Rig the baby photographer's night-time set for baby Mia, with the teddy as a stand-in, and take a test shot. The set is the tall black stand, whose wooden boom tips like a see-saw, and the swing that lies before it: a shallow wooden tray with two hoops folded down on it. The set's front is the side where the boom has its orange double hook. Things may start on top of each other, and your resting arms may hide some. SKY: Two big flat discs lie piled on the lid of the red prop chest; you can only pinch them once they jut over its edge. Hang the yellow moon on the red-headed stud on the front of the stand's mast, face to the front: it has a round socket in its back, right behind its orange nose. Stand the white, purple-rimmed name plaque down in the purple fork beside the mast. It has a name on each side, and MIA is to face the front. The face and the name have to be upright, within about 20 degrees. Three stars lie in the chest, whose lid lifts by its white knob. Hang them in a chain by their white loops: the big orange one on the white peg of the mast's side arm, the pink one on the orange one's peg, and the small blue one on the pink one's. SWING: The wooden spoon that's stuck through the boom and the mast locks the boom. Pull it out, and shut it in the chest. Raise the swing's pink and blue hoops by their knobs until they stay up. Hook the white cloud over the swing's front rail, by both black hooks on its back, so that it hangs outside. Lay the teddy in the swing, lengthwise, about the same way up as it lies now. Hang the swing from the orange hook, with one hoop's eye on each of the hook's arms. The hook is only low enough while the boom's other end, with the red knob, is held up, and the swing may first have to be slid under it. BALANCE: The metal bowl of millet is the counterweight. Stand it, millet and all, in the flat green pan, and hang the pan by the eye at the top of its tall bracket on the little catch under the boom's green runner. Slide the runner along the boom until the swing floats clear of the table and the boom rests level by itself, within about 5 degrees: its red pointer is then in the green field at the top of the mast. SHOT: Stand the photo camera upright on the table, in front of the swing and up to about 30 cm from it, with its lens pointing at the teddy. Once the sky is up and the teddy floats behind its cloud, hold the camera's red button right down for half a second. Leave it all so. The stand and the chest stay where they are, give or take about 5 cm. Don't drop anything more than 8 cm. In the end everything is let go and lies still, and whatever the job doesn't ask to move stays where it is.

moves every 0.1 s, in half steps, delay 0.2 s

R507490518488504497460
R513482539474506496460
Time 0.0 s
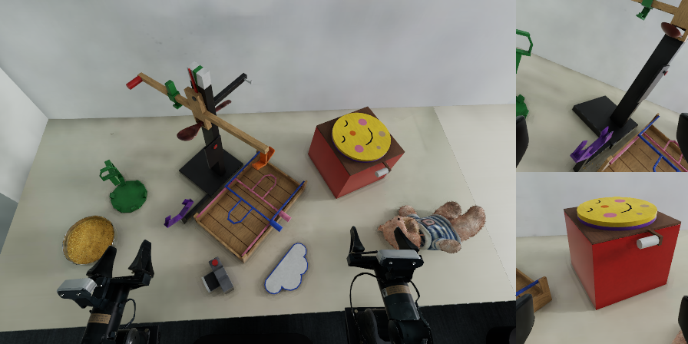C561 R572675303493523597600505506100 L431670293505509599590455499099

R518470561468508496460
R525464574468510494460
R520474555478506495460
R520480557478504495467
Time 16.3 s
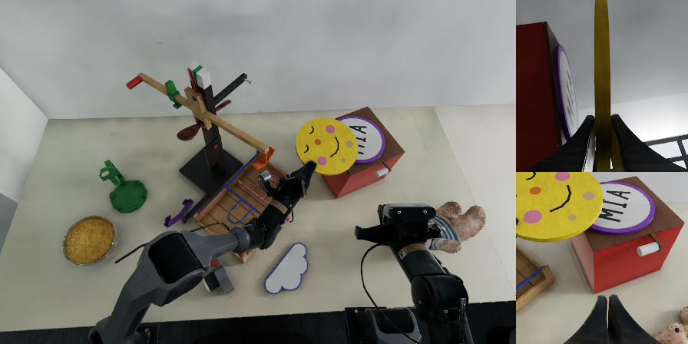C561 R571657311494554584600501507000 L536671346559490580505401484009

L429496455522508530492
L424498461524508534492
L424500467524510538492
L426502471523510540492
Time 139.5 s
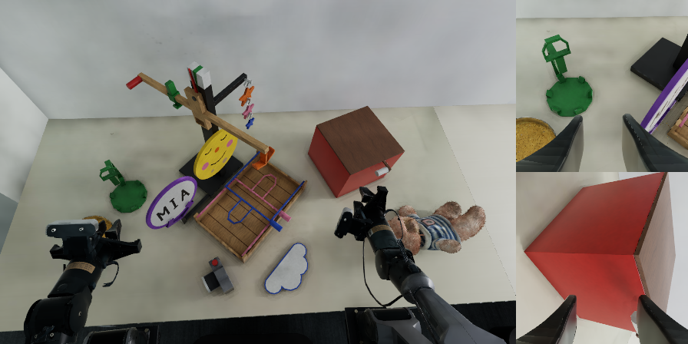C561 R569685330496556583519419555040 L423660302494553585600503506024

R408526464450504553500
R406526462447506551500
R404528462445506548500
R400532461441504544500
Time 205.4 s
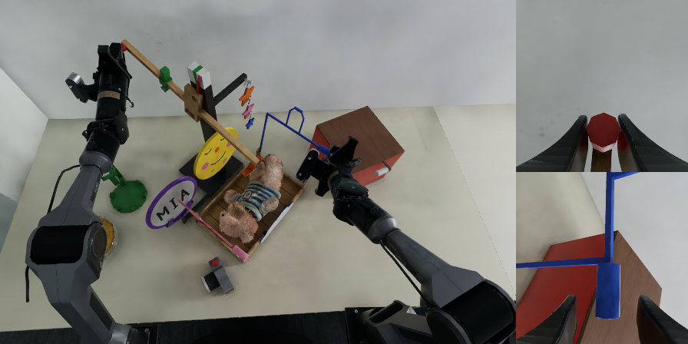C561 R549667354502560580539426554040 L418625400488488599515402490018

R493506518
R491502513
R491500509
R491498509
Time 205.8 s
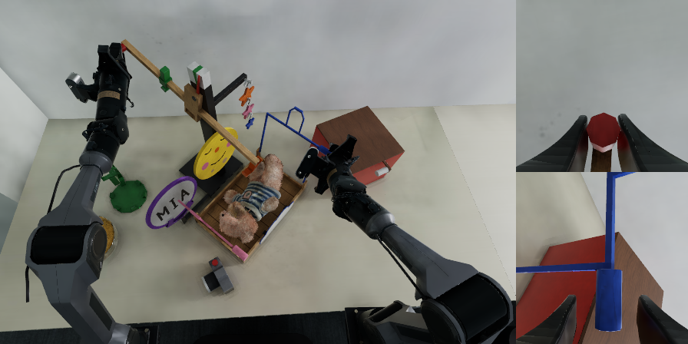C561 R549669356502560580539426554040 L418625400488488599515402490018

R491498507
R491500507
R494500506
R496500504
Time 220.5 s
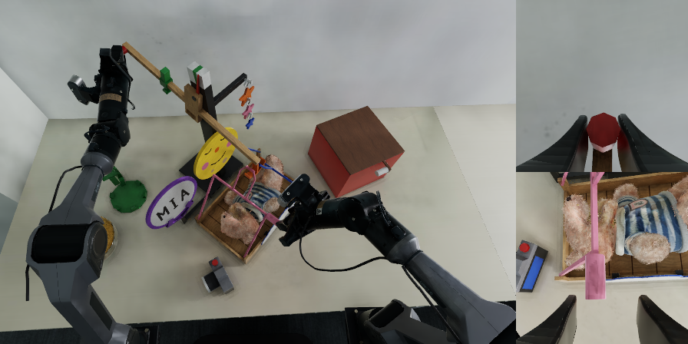C561 R521668312447582522563521575040 L418627401488488598515402490018

R630468501530556502500 L500514500
R632472507534560500500 L500512500500500500520
R632472509538562501500 L500508500500500500520
R630472509538564501500 L500504500500500500516
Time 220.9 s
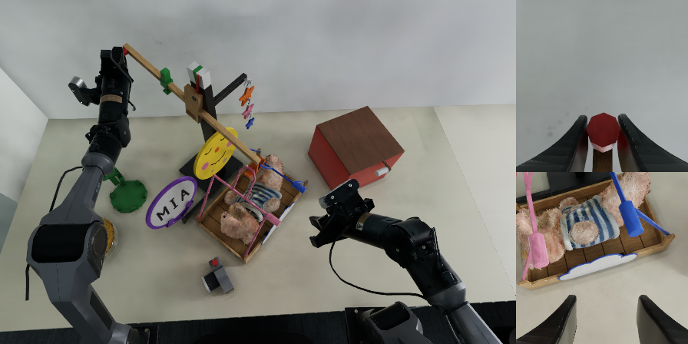C561 R541662311456576548582512556040 L418628401488488598515402489020

R628472507538564501500 L502508502
R616474504536558498500 L502508500
R604476501534554498500 L502508500
R566480500524534498500 L501508488
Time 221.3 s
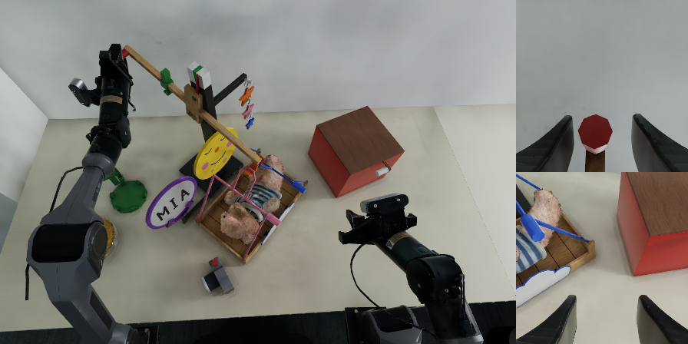C561 R561659311478564574597504525040 L418628400487486598513402488037

R534486500514518499500 L502508476
R512488501508506499500 L502504466
R506490500 L503492460
R504490500 L501492460502500504500
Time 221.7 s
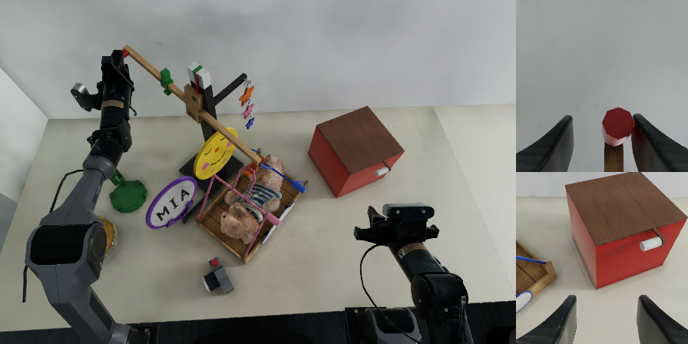C561 R571658310493555583600502507040 L418631398487489599514401491037

R504490500 L499496460502500506500
R502492500 L497500458499500508500
R502496500 L491502457499500510500
L483506455497498514500
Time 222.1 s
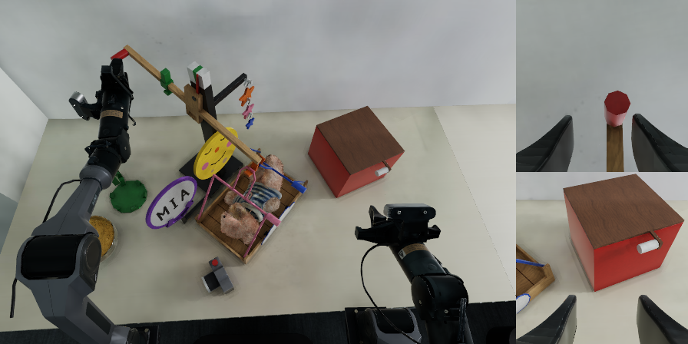C561 R571657310494554584600501506040 L419633392488490599516402492037

L479510453497498518500
L474518446494498524500
L468524442492498532500
L457538429487498541500
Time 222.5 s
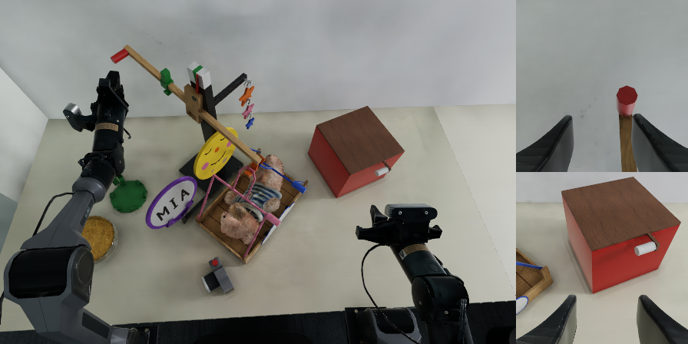C561 R572656310495553584600501506040 L416636385488492599523403495037

L449548416485498547500
L448554408483498551500
L448556406481498551500
L450558406481498551500
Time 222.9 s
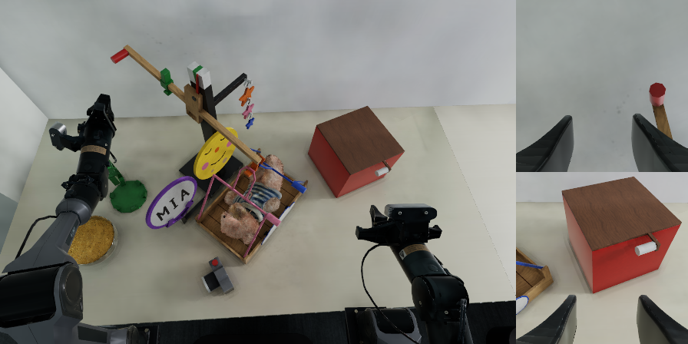C561 R572656310494553584600501506040 L408645372488499599544410504037

L450560406481500549500
L450560406481500547500
L452562407479500547500
L454562405477502545500
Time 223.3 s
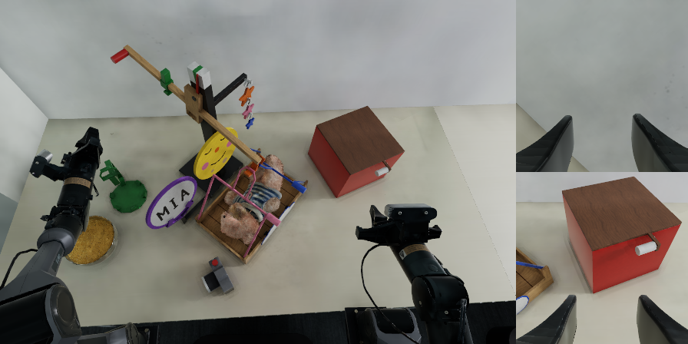C561 R572656310494553584600501506040 L399656356486508599566426515037

L454564405477500545500
L456564405475502542500
L456566405475502540500
L458566403473502538500
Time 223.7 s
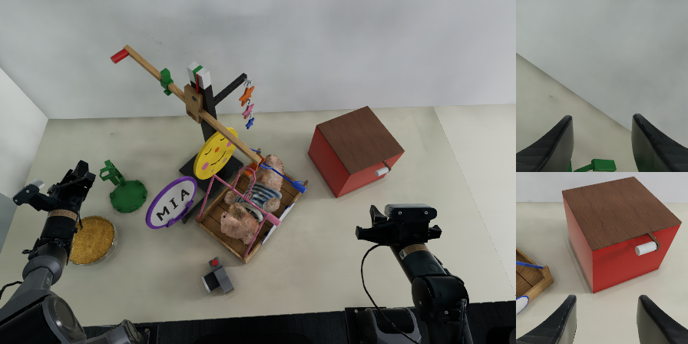C561 R572656310494553584600501506040 L391668340483518597582448524037

L460568403471502538500
L462570403470502536500
L462572403468502532500
L466574406468502528500
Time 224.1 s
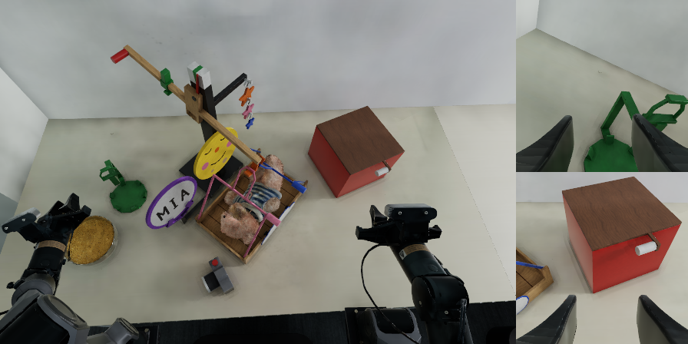C561 R572656310494553584600501506040 L383680323478530593591470530037

L470580408466502522500
L477576418469504516500
L483570429473504510500
L488564437477506509500
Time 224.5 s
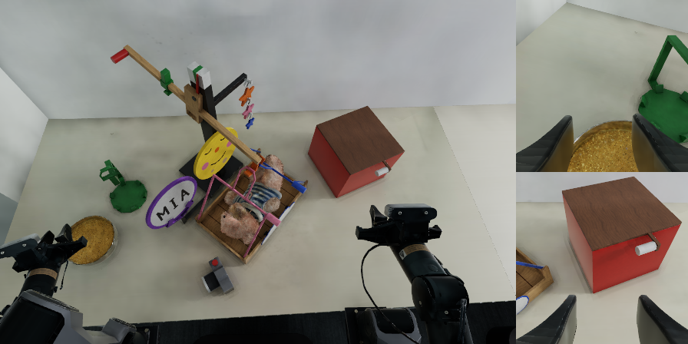C561 R572656310494553584600501506040 L377691307473542587594491533037

L490560441478504507500
L495540462486504503500
L499522480492502499500
L501512492
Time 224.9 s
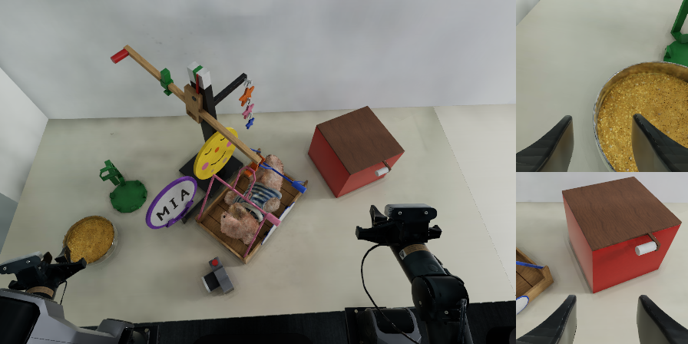C561 R572656310494553584600501506040 L374701297473551581595501531037

L500508496
L498506496
L498506496
L498506496
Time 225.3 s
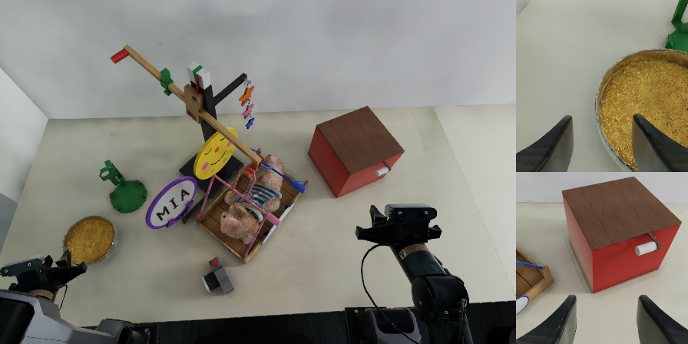C561 R572656310494553584600501506040 L374702296474553581596502530037

L498506496
L498504498
hold
hold
hold
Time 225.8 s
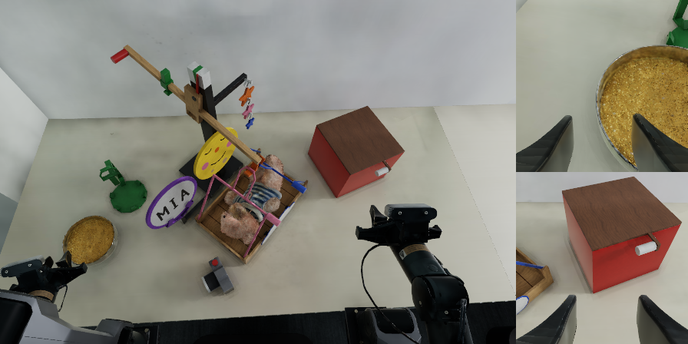C561 R572656310494553584600501506040 L374703295474554580595501530037

hold
L493512516
L488522529
L484526537
L484514527502498506500
L482508525502498506500
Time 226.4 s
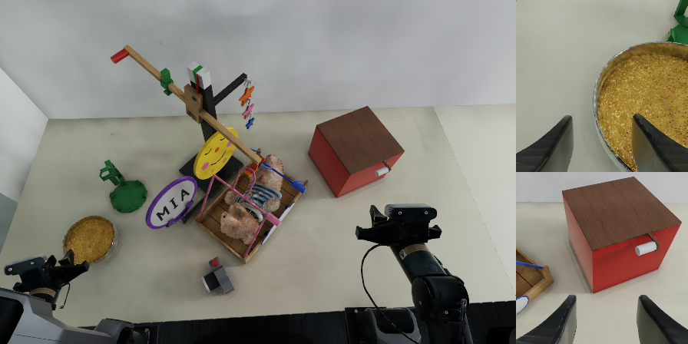C561 R572656310494553584600501506040 L374706297475555580595499530037

L484506523
L488508525
L488506523
L489504521
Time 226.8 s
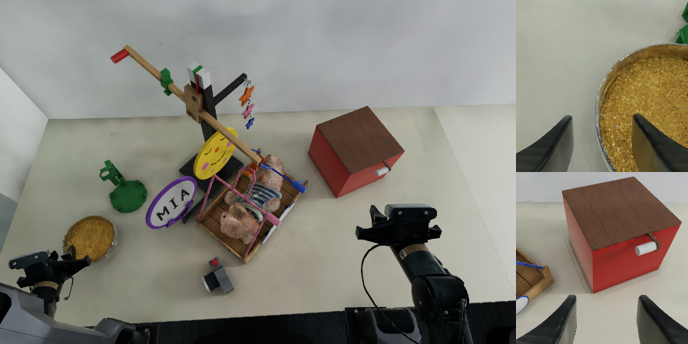C561 R572656310494553584600501506040 L372709301473554580595500532037

L489504519
L489504519
L489502519
L491498515
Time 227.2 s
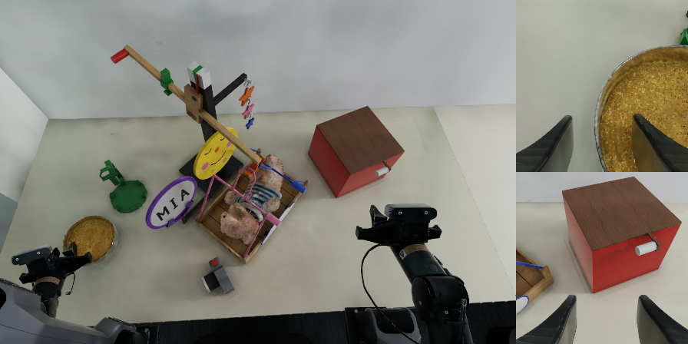C561 R572656310494553584600501506040 L372711303473555579595500532037

L493498510
L496496506
L496496506
L496496506
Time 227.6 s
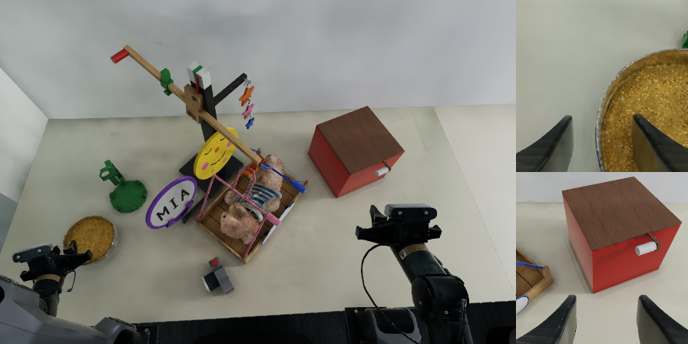C561 R572656310494553584600501506040 L371711305473554579595500532037

L496496506
L496496506502502502462
L498496504502502502462
L498498502500500500478
L500502498500500500493
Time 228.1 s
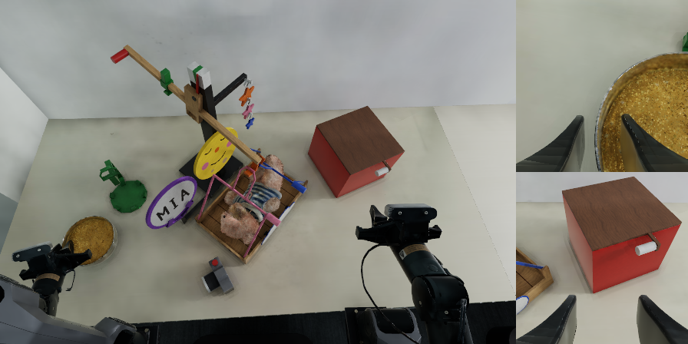C561 R572656310494553584600501506040 L370711305473553580595501531015

L500502498500500500493
L500502500500500500493
hold
hold
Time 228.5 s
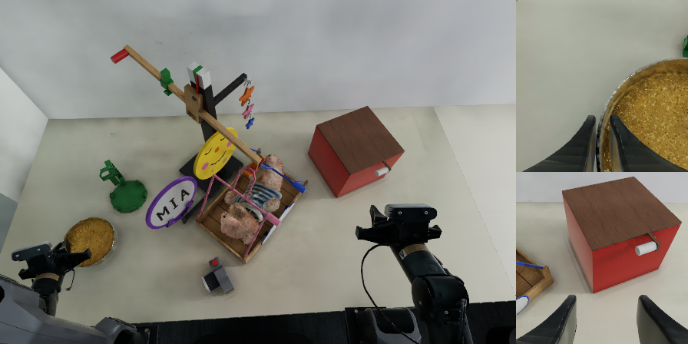C561 R572656310494553584600501506040 L370710306473553580595502531007

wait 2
L500482500
L500464502
L504452504
L505438510502498500493
L520428529506496500493
L537422549510496499493
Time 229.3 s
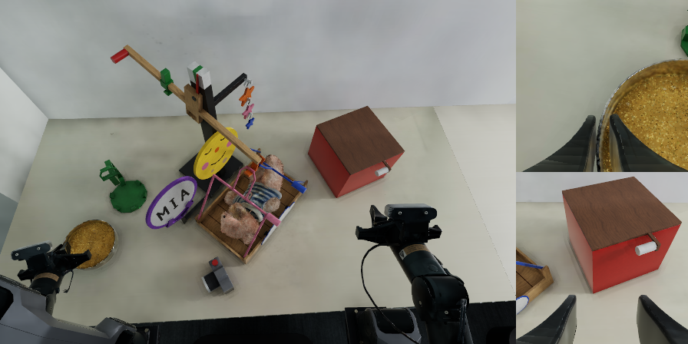C561 R572656310494553584600501506040 L371709304474558577595503530007

L546438555514500499493
L545458551516502497493
L537470543514504497493
L524472534514502497493
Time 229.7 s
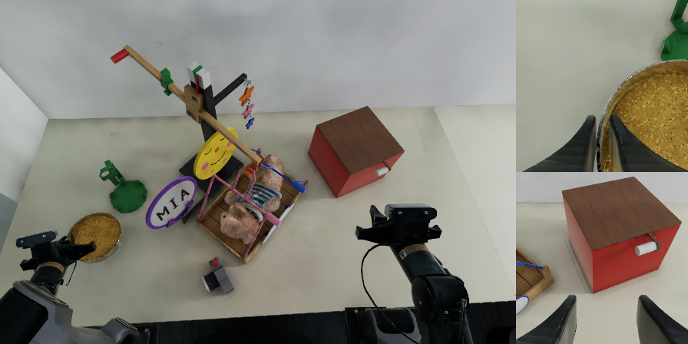C561 R572656310494553584600501506040 L377703309474560576596505528007

L516472531514502499493
L512474531516500499493
L512476531516500499493
L510480529516500499493
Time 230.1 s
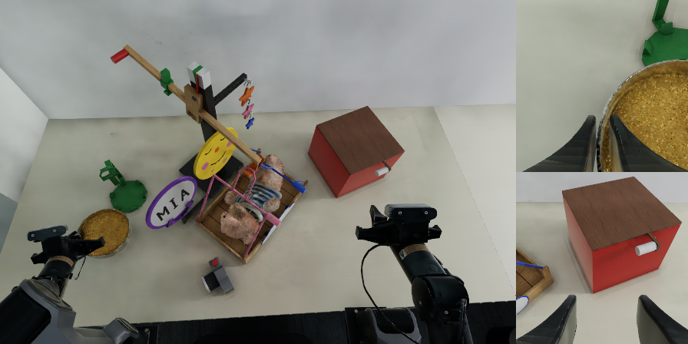C561 R572656310494553584600501506040 L381704312477561576597504525007

L510480529516502499493
L510478531516502499493
L512476533516502497493
L508470531518500497493
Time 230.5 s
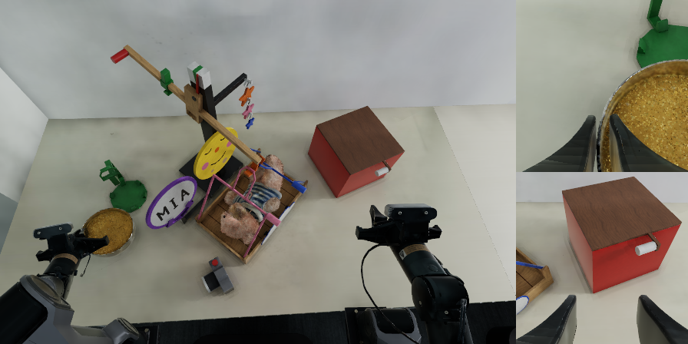C561 R572656310494553584600501506040 L383706313478561576597505524007

L504468526518500497493
L500464524518498499493
L501464522518498499493
L501464522518498499493
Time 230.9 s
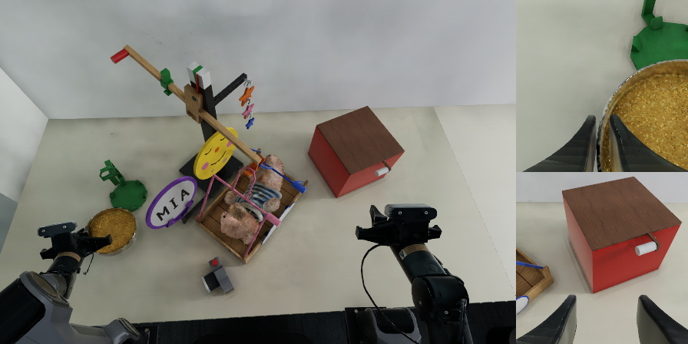C561 R572656310494553584600501506040 L384707314479562576597505523007

L501464522518498499493
L501468520516498499493
L499476514512498499493
L497484508508498499493
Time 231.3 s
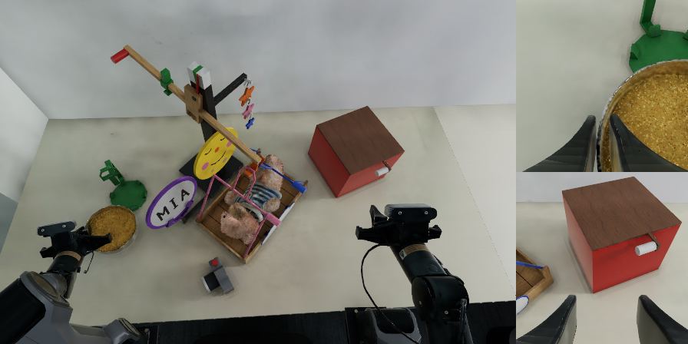C561 R572656310494553584600501506040 L384705316479559578597504523007

L498492504
L498496502
hold
hold
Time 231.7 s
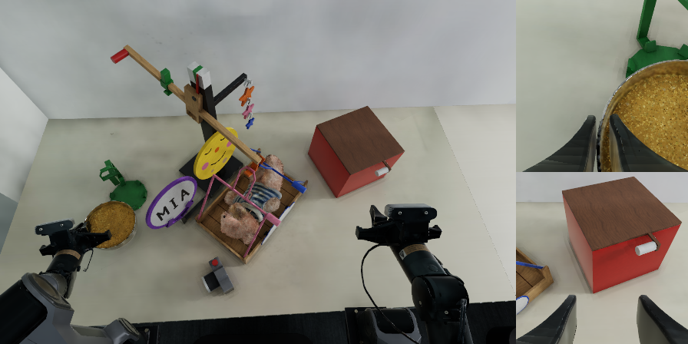C561 R572656310494553584600501506040 L385703317479556580597502524007

L497500514
L498502528500500498493
L497504540
L495508544498502496493
L495512542
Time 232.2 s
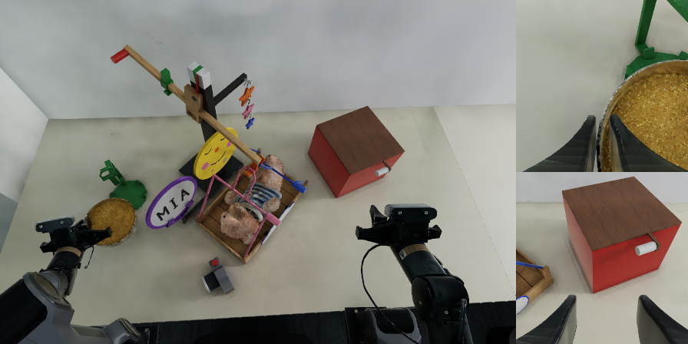C561 R572656310494553584600501506040 L385702320479554581597501524007

L495512542498500496493
L495510544
L495508546
L495506548
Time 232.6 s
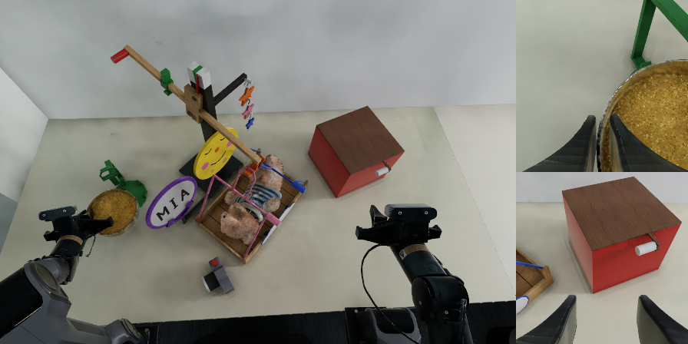C561 R572656310494553584600501506040 L384703327481554582597499523007

L495506548
L497506548
L497506550
L497506550
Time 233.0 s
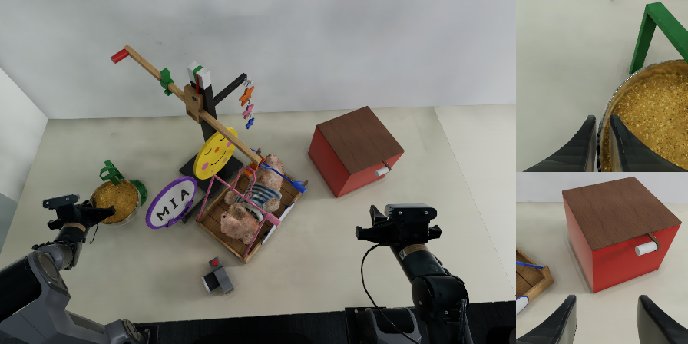C561 R572656310494553584600501506040 L384703335481554582597499523007

L495504550
L495504548
L495504544
L498502534
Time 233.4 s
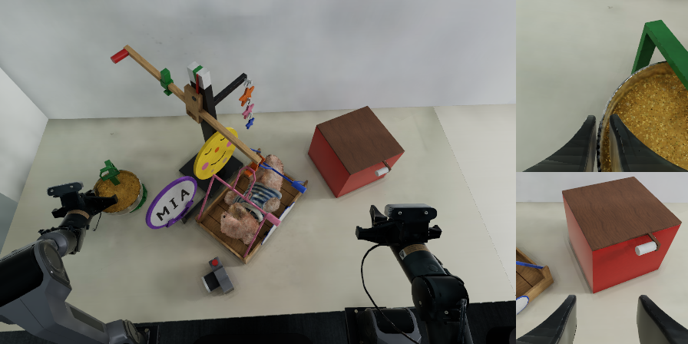C561 R572656310494553584600501506040 L384704343481555582597498523007

L499502520
L497502510
L498502504
L498502504
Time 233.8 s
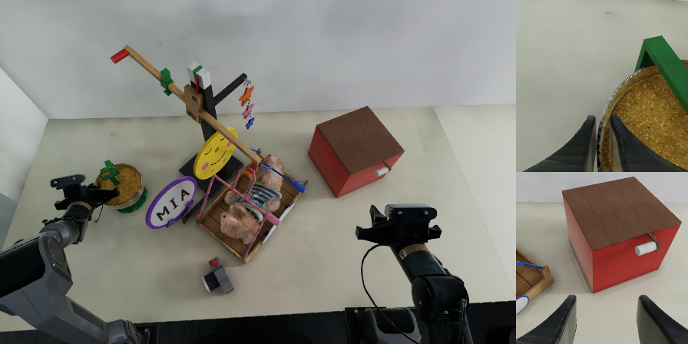C561 R572656310494553584600501506040 L384704348481555581597499523007

L498510504
L498516504
L498518504
L498516504
L500514506
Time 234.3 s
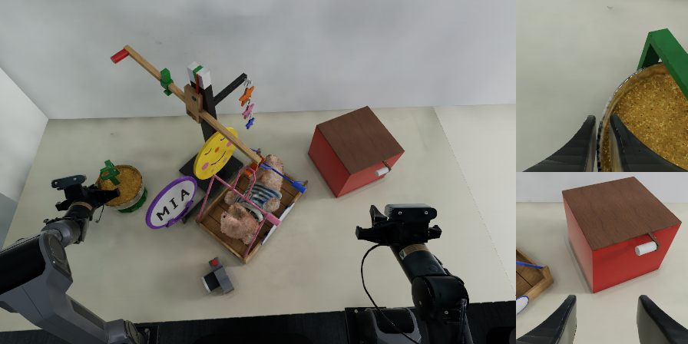C561 R572656310494553584600501506040 L383706348481557580597499524007

L502512506
L502510504
L502506504
L504504502
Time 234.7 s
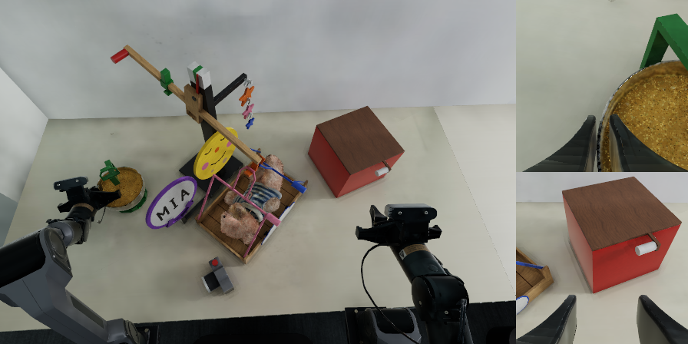C561 R572656310494553584600501506040 L383709348480557580597499524007

L504504502
L504504500
L504504500
L504504500
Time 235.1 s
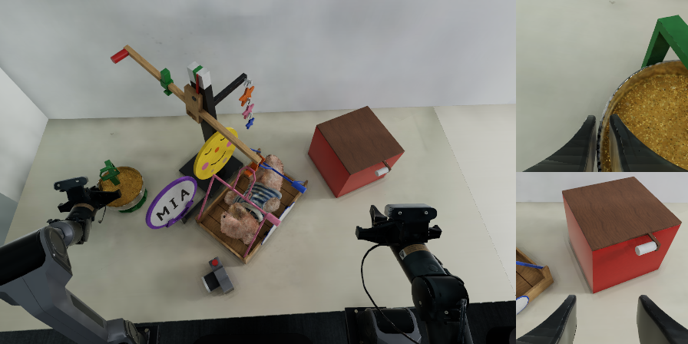C561 R572656310494553584600501506040 L383709348480556581597499525007

L504504500
L502504500
L502504498
L502504498
hold
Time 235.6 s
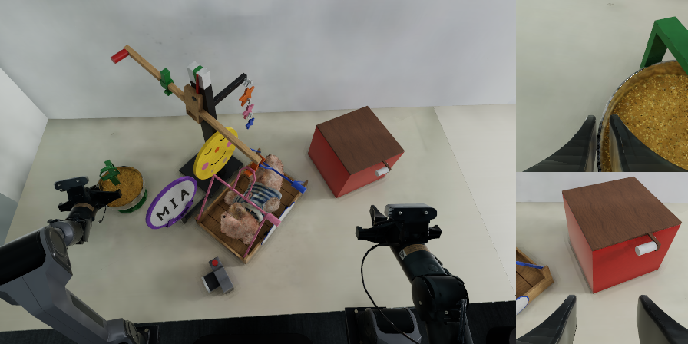C561 R572656310494553584600501506040 L383709349481555581597499524007

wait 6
L500502498500500500518
L500502498500500500518
L500504498498500500512
L498510494
L504494468494498500500
L510478447494498500500
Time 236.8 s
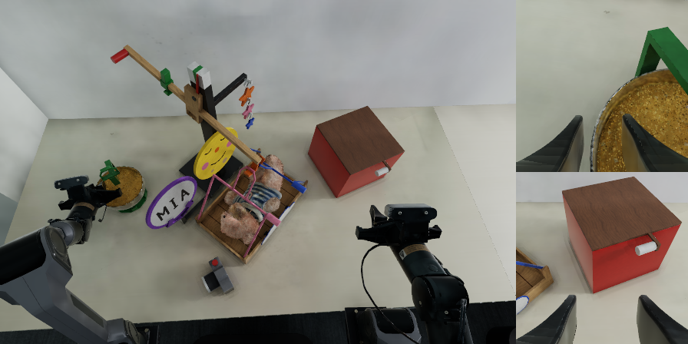C561 R572656310494553584600501506040 L383708350481553583597499523024

L517472429494494500516
L517478423494490502516
L519484421494482502508
L521486423496476504500
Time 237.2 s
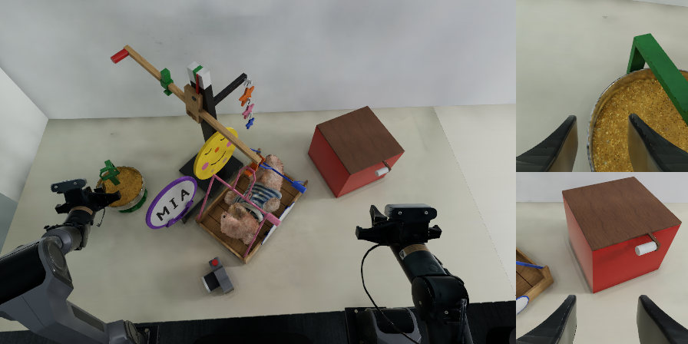C561 R572656310494553584600501506040 L386702344480552583597499524036

L525486431498476502500
L528486438498478502500
L527488452500480500500
L529488462500480500500
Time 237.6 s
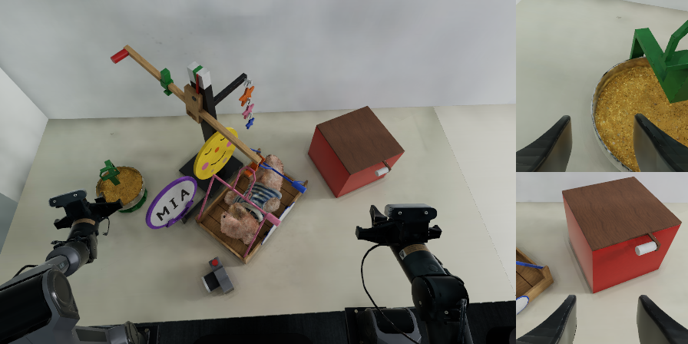C561 R572656310494553584600501506040 L390697334469550581593500536040

L529492482500482498500
L530494498500484498500
L533498516500488500500
L532494528500490502500
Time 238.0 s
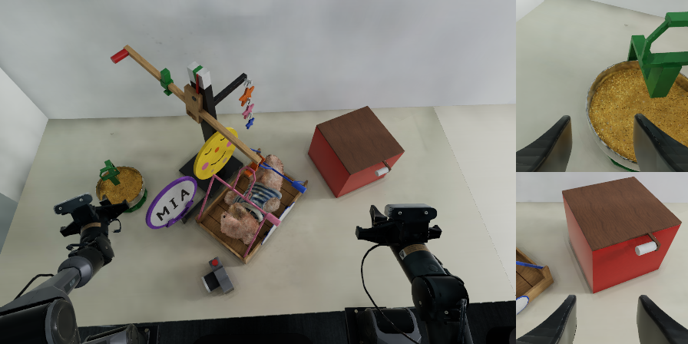C561 R572656310494553584600501506040 L395693330461548578589499545040

L528494532500492504500
L515502519
L511506517
L513506517
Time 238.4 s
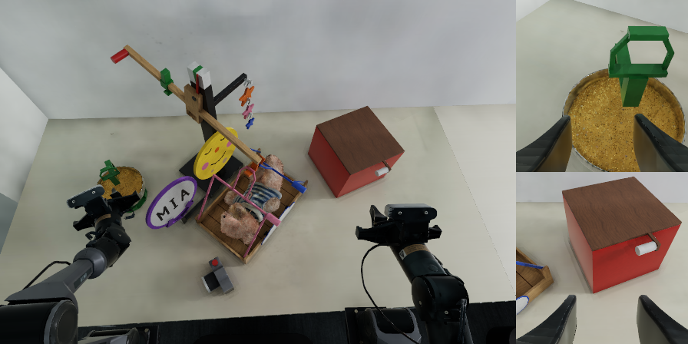C561 R572656310494553584600501506040 L401691335456547577587498550040

L515506519498500504500
L511506517
L509506515498498504500
L509506513
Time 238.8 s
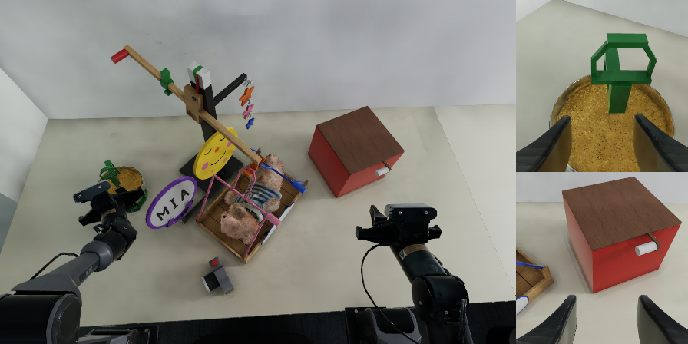C561 R572656310494553584600501506040 L403691338455546577586499551040

L509506513
L509508511496498504500
L505508508
L502508504
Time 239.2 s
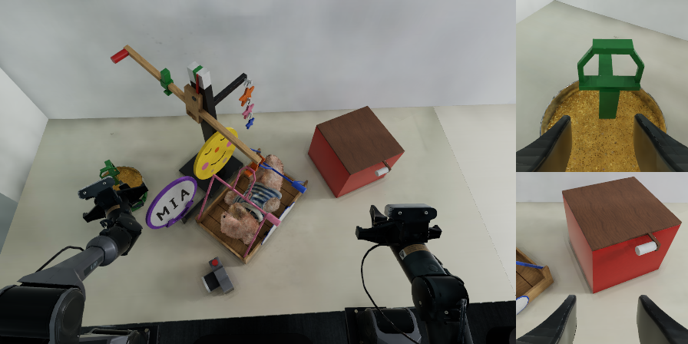C561 R572656310494553584600501506040 L405690340454545576585499552040

L500508500
L500508500
L500508500
L500506500
